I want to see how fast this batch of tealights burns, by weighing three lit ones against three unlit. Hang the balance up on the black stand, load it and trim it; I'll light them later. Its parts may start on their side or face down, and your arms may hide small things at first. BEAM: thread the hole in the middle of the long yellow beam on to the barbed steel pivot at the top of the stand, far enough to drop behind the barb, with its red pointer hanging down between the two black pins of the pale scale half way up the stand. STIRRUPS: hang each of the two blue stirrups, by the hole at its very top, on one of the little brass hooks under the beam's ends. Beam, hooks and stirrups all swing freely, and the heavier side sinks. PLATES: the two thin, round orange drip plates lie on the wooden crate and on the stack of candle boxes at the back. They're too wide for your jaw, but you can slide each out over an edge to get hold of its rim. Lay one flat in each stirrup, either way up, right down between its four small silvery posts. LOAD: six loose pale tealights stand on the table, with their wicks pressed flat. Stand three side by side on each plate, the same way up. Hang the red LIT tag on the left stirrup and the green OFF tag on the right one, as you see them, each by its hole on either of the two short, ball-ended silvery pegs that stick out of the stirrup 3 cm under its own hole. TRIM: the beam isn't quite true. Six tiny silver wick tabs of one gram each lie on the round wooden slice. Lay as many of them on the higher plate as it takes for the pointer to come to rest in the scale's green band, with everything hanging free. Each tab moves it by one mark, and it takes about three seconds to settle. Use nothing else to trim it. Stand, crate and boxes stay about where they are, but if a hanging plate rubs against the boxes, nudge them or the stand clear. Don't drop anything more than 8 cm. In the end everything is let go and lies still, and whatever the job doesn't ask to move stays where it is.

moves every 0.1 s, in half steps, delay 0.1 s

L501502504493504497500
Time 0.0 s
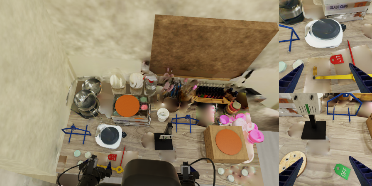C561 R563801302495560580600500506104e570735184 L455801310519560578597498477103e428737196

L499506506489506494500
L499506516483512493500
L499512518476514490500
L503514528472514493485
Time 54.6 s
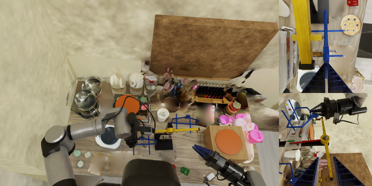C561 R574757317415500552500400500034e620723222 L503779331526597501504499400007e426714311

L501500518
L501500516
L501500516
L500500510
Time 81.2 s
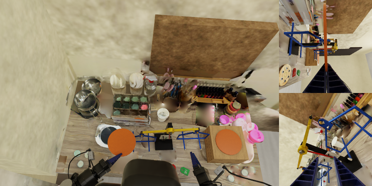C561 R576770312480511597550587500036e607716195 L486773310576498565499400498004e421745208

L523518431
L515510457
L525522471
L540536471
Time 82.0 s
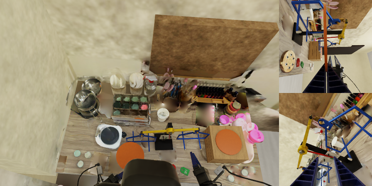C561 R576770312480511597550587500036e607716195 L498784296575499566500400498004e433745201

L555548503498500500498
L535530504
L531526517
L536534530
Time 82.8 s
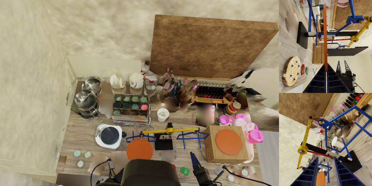C561 R576770312480511597550587500036e607716195 L510795307575499566500400499004e438755213

L505504530
L505502532
L504502524
L501502520
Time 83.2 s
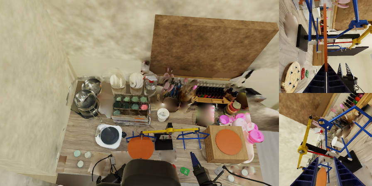C561 R576770312480511597550587500036e607716195 L511796312575500566500400499004e438757217

L501502516
L501502516
L500502514e486504515
L500500514e486504515
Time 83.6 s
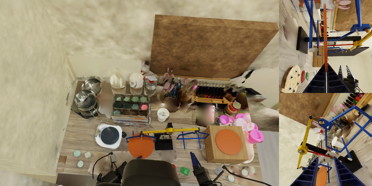C561 R576770312480511597550587500036e607716195 L511796315575499567500400499004e437758220

L504502511
L504500510
L503500504
hold
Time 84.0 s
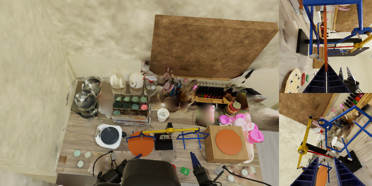C561 R576770312480511597550587500036e607716195 L512797316575500566500400499004e436759223

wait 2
L500500510
L501502520
L500502524
L500502524498500500498
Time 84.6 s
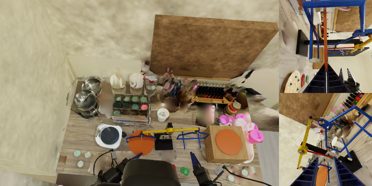C561 R576770312480511597550587500036e607716195 L512797319575500566500400499004e436760224

L498508514
L499514504
L498520500
L498514502
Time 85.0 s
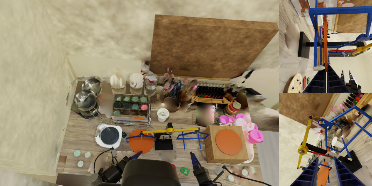C561 R576770312480511597550587500036e607716195 L512800321575500566500400500004e437761227

L498510500
L498510500
L498512502
L498512502
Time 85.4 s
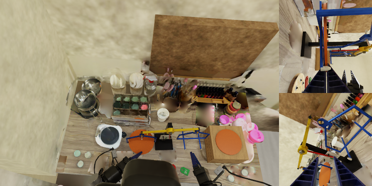C561 R576770312480511597550587500036e607716195 L512802321575501566500400500004e438761228

L498508502
hold
hold
hold
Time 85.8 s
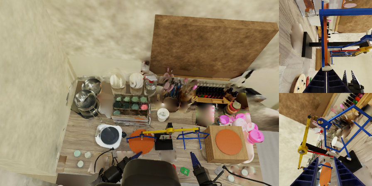C561 R576770312480511597550587500036e608715196 L512803321575500566500400500004e439762229

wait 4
R518498509495500495500 L500500500500500500523
R534498518488500490500 L500500500500500500523
R550496528485500486514 L500500500500500500517
R558496532483500485514
R556496533485500484508
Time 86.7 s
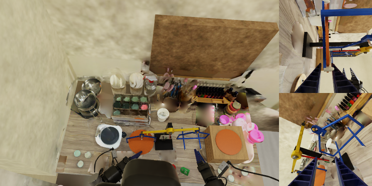C561 R585770317482524595557581491048e611712198 L512803321575500566500400500025e438762228

R554498533485500484518 L490498490
R559504536483502483517 L480498481
R557502537485502482510 L476500480
R559506536485502482517 L469498475
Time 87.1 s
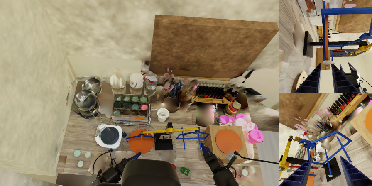C561 R596771324486537592566572481065e615709202 L509804318575500566500400500025e437761226

R563510538482504481516 L462496468
R553506533485504482509 L467498473
R548506532485504482516 L461484474500510500500
R554512533480504479515 L450470472500520500500
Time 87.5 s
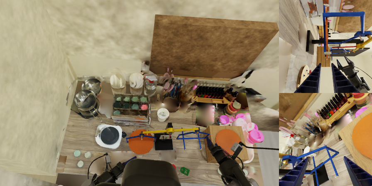C561 R607774330493550586574560471086e618711209 L502802313577500564500400501025e431758223

R543506527485502484509 L460478481502516502500
R539508524485502484506 L462474482502518500500
R546518520478504481505 L453464478500524498500
R534510518485504486500 L461472486502518502500
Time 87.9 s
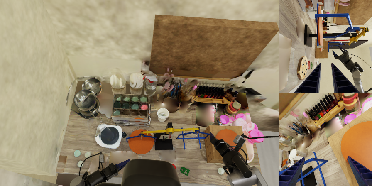C561 R616777335502562579580546462099e622711217 L492797308586501552500400501025e420755225

R535514516485504482500 L476478490502514500500
R545524514478504477500 L478480488500514498500
R548522520475504476500 L483488495500508500500
R547524516474506478500 L496496499e504500497
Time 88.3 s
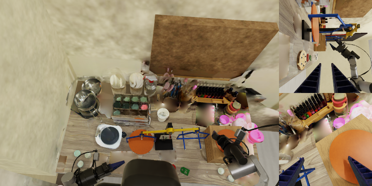C561 R624781338514571569585527454099e625710228 L487794306589501545501400500025e414752227

R528514509483504487500 Le509504494
R524512510488504488500
R526518510483504485500
R524516512483504487500
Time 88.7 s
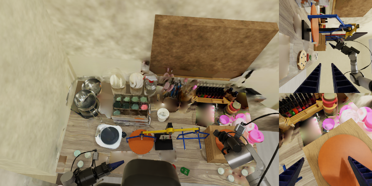C561 R630784339524578558585511449099e626710238 L488793306590500545501400500025e414752227

R520514511486502488500
R518512509488502488500
R514510508490502490500
R509508507491502493500
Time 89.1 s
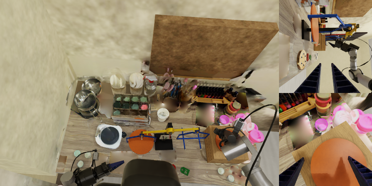C561 R634786341532580551585500447099e625713245 L488793306590500544500400500025e414752227

R509506505491502495500
R509506505493500495500
R509508505493500493500
R509508505493502493500
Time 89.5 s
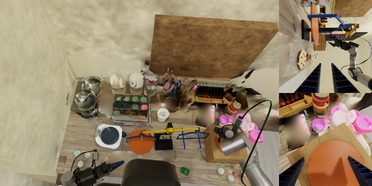C561 R636788342536581546584493447099e624715249 L488793306590500544500400500025e414752227

R505504503
hold
hold
hold
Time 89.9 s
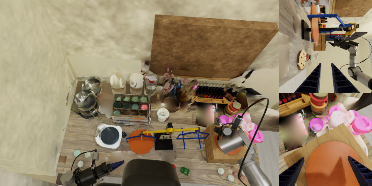C561 R637788342537582544584491446099e624716251 L488793306590500544500400500025e414752227

R502516498
R499530496
R497530496
R498524498
R500512500
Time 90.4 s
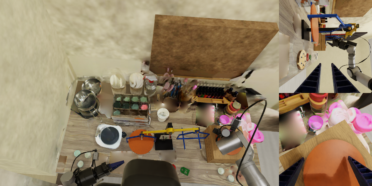C561 R637793342537582544584490447099e623718251 L488793306590500544500400500025e414752227

R500504500
R508502488
R516502477
R521502468
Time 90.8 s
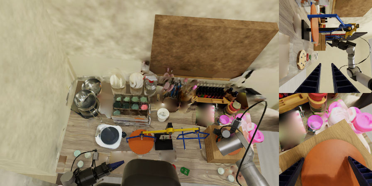C561 R638793340537581545584491447100e623718249 L488793306590500544500400500025e414752227

R519502468
R519502468
R521502468
R520502466
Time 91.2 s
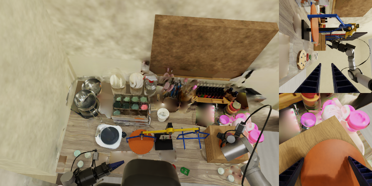C561 R643793334537581545584491447100e625714244 L488793306590500544500400500025e414752227

R520502466
R521502468
R521502468
R519502468
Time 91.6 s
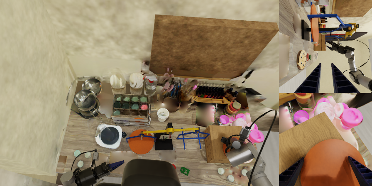C561 R647793328537581545584491446100e626709239 L488793306590500544500400500025e414752227

R517502471
R509482482
R499460492498500498500
R494456487498492486492
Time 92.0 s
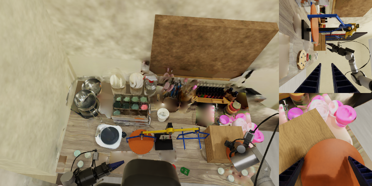C561 R649790324538582544584490446100e627704235 L488793306590500544500400500025e414752227

R491468469496486474492
R486484454493486471481
R482490454493484469485
R484494452493484469476
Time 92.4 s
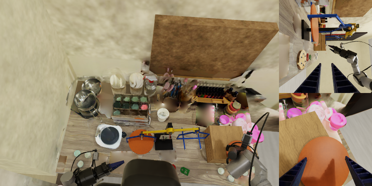C561 R649784317551573545584469455080e627700232 L488793306590500544500400500025e414752227

R483498450493484469483
R483500446491486469476
R482500444491486471484
R483500446491484471478
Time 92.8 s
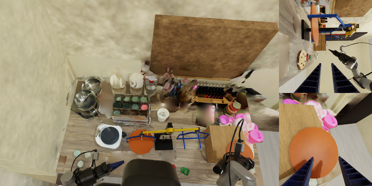C561 R647782307562562548578447467050e626702227 L488793306590500544500400500025e414752227

R483504446491484471485
R480512453491482471487
R479516459491482471494
R478520467491482473500
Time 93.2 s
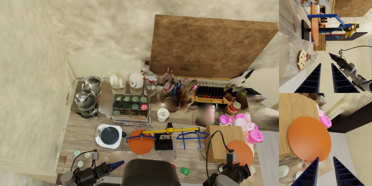C561 R644783298569550553567429480032e624708222 L488793306590500544500400500025e414752227

R479522475493480473500
R482526481493480471500
R483530483493482471500
R484526491495484468500
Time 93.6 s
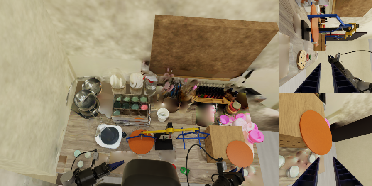C561 R640786295569537562552415492031e620717217 L488793306590500544500400500025e414752227

R488524492495484468500
R491522497496484468500
R496520499498486466500
R499518504498488466500
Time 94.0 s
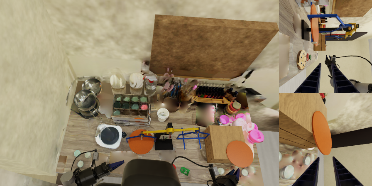C561 R637790295569521569531405498031e615727215 L488793306590500544500400500025e414752227

R499516506498488468500
R501510504501492480500
R502510502500496486500
R503506508501494484500
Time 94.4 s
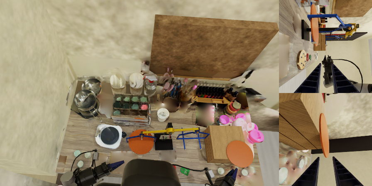C561 R638792296567510574514401500031e610734216 L488793306590500544500400500025e414752227

R501510508501494482500
R503508504500496486500
R501506506500496488500
R501504506502496487500
